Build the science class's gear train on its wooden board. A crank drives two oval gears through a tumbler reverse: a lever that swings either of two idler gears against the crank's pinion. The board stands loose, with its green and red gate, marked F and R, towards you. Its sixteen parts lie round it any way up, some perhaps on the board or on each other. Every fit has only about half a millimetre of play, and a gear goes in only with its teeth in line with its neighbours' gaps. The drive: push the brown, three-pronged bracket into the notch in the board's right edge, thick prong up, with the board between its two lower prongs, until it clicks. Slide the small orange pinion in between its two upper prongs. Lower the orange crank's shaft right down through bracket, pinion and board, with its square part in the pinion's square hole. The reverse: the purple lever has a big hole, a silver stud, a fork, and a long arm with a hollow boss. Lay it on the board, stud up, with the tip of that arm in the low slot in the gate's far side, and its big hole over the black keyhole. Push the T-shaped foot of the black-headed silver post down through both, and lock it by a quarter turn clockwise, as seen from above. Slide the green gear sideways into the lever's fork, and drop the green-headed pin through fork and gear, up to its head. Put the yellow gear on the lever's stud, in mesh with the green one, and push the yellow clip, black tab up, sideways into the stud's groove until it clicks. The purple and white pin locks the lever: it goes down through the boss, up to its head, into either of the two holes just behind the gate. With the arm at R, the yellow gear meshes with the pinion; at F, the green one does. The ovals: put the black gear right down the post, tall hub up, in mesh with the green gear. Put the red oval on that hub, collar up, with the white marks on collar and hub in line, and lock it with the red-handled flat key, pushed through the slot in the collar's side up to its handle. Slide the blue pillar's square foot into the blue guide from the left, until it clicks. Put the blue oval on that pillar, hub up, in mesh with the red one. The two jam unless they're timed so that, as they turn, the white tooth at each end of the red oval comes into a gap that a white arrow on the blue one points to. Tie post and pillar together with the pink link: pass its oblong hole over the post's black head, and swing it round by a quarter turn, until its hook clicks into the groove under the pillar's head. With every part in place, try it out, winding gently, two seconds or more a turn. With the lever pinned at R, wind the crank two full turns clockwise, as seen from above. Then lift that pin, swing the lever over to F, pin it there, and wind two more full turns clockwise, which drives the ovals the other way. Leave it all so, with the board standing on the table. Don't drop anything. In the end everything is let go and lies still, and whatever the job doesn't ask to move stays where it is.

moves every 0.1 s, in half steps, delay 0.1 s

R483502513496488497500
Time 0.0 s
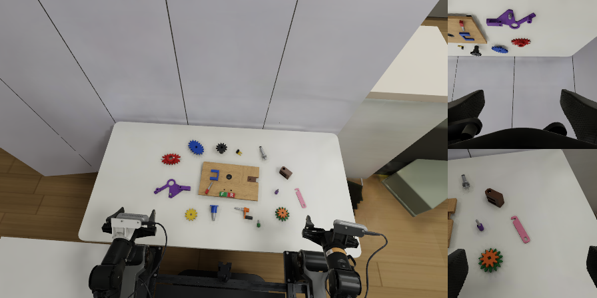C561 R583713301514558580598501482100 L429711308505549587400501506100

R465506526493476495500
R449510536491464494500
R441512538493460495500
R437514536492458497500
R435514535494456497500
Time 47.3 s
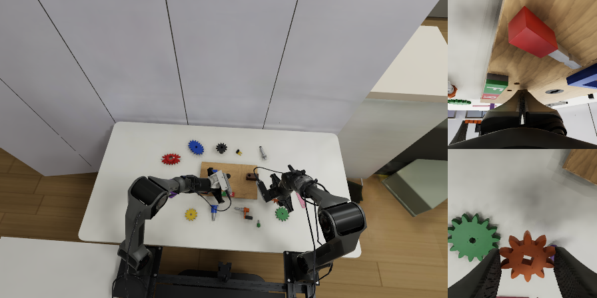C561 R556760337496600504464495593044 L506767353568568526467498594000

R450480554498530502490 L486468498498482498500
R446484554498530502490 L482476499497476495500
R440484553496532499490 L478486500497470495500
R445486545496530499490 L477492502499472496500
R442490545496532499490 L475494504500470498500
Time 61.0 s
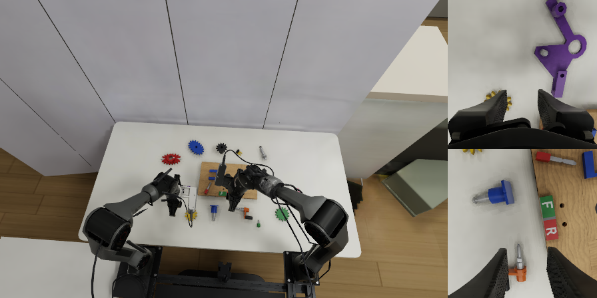C561 R506741331475597507521498598032 L453759332503600508505492600040

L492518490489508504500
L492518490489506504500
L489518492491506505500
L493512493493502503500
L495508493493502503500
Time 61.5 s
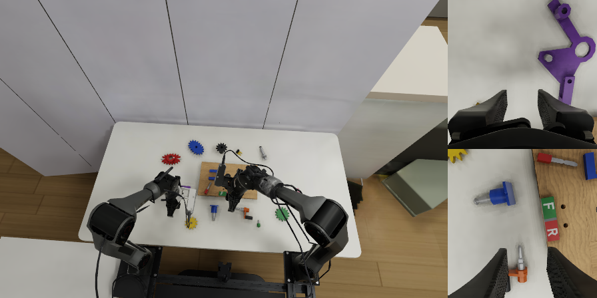C561 R506741331475597507521499598032 L452762331500600503510497599040

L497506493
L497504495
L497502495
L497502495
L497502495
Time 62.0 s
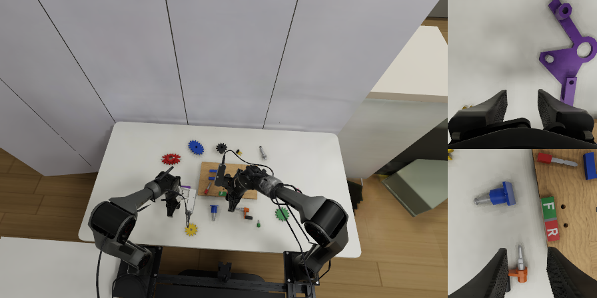C561 R506741331475597507521499598032 L451763331500600502511498599040

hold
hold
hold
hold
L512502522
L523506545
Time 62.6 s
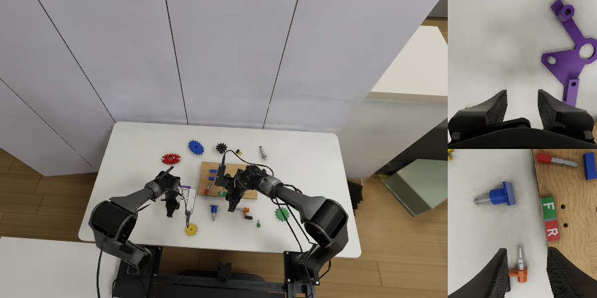C561 R506741331475597507521499598032 L451763331499600500511500599040

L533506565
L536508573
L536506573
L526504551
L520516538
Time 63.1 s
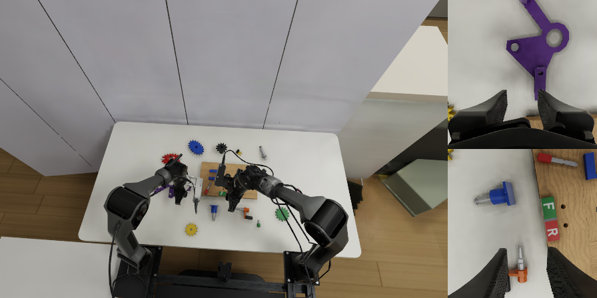C561 R506741331475597507521499598032 L458765345499600501511499599040

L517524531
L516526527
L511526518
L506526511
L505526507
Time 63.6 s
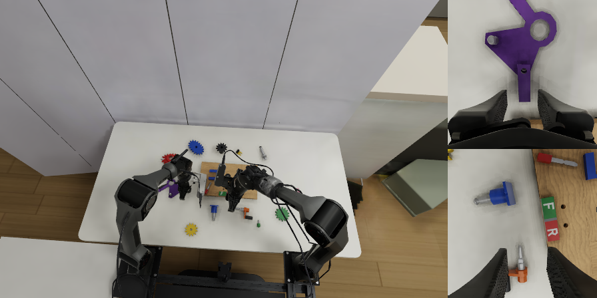C561 R506741331475597507521499598032 L460770349498600498511502599040

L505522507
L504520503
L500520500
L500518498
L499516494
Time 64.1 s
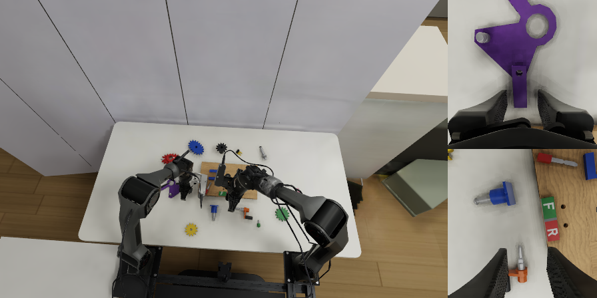C561 R506741331475597507521499598032 L461774351498600499511501599040

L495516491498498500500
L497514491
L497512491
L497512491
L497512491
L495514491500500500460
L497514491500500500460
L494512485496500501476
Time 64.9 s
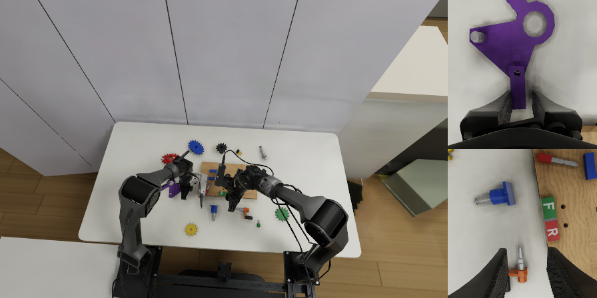C561 R506741331475597507521499598032 L461774352499600501510499599021

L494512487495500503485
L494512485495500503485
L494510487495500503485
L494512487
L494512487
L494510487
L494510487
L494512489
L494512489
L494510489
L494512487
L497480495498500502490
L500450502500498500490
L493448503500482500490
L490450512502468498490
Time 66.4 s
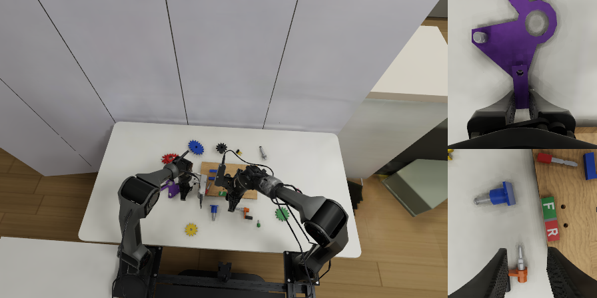C561 R506741331475597507521499598032 L460773350498600499510501600016

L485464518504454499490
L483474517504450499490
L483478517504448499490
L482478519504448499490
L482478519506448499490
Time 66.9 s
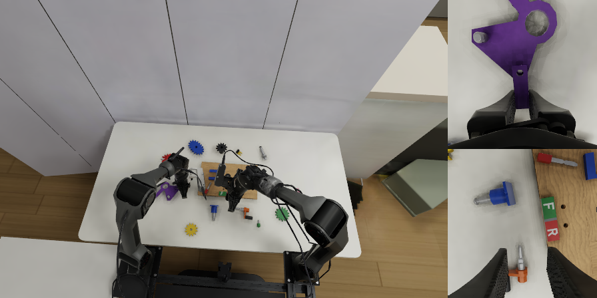C561 R506741331475597507521499598032 L456770351498600497480502598016

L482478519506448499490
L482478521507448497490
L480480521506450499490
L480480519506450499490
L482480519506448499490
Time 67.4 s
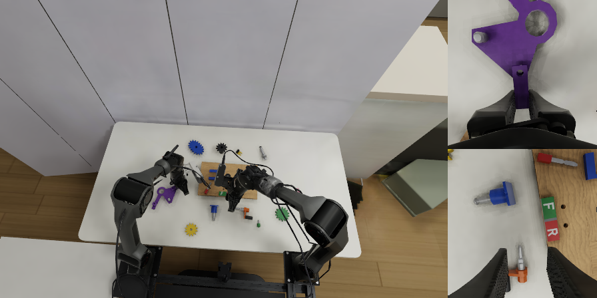C561 R506741331475597507521499598032 L452770353498600497447501585016

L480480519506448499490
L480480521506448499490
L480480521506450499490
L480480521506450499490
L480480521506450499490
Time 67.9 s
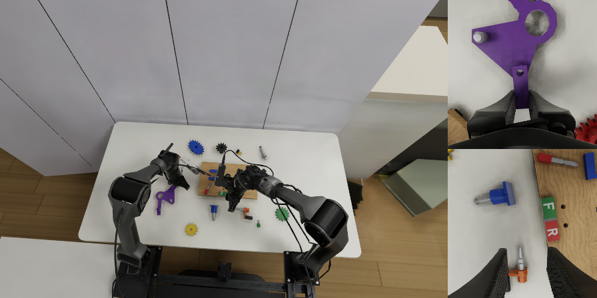C561 R506741331475597507521499598032 L447770355498600497421500562016

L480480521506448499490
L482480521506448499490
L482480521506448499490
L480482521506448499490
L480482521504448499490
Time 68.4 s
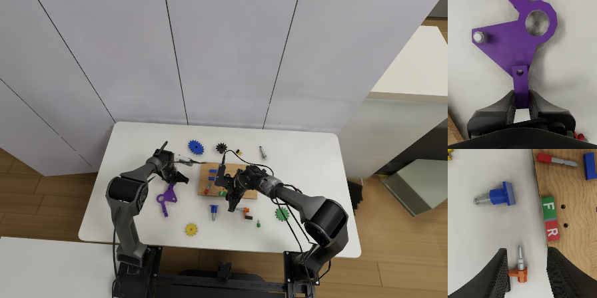C561 R506741331475597507521499598032 L443770356498600497405499531016

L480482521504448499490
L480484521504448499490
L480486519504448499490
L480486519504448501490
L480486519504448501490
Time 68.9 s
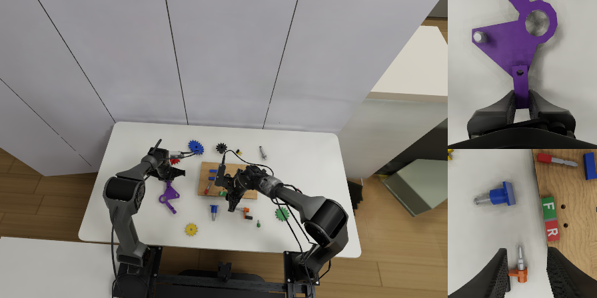C561 R506741331475597507521499598032 L438769358499600497400499496016

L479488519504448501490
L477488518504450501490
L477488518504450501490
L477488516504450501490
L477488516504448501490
